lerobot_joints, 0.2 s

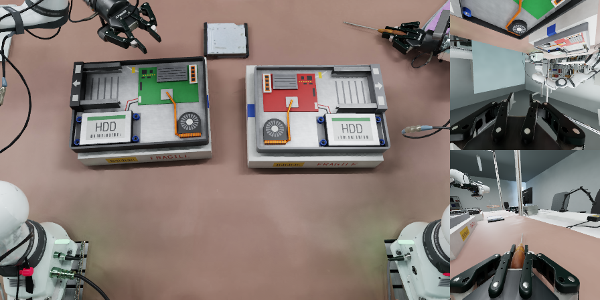R joints -5 64 -22 -86 105 91 -142, 720 -539 32, 47 86 -22, 87 -48 -2, 24. L joints 31 51 -54 -93 -36 83 -61, 455 203 328, -71 -70 -4, 71 -71 0, 40. Camera -95 19 1042, 35 0 -94, 0 -100 0
{"right_j1.pos": -4.6, "right_j2.pos": 64.1, "right_j3.pos": -21.8, "right_j4.pos": -85.9, "right_j5.pos": 105.5, "right_j6.pos": 90.8, "right_j7.pos": -142.1, "right_grip.pos": 27, "left_j1.pos": 31.0, "left_j2.pos": 51.2, "left_j3.pos": -54.3, "left_j4.pos": -92.7, "left_j5.pos": -35.8, "left_j6.pos": 83.0, "left_j7.pos": -60.9, "left_grip.pos": 46}

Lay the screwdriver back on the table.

{"right_j1.pos": -5.3, "right_j2.pos": 64.3, "right_j3.pos": -22.0, "right_j4.pos": -85.3, "right_j5.pos": 105.7, "right_j6.pos": 90.6, "right_j7.pos": -143.0, "right_grip.pos": 0, "left_j1.pos": 31.0, "left_j2.pos": 51.2, "left_j3.pos": -54.3, "left_j4.pos": -92.7, "left_j5.pos": -35.8, "left_j6.pos": 83.0, "left_j7.pos": -60.9, "left_grip.pos": 45}
